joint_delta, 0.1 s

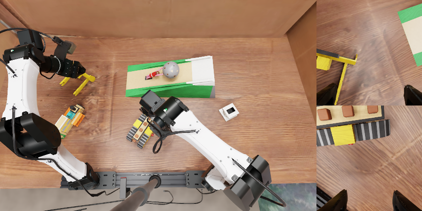R joints 44 88 75 -76 0 -4, 198 -57 154, 5 3 -100, 75 -67 1, 42. L joints 16 114 108 -66 25 32, 450 309 190, 39 -33 -86, -38 -91 18, 67. Camera 53 -33 850, 33 0 -95, -1 -100 0

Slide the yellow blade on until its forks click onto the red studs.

R489494489499493493501 L513589607457442587499
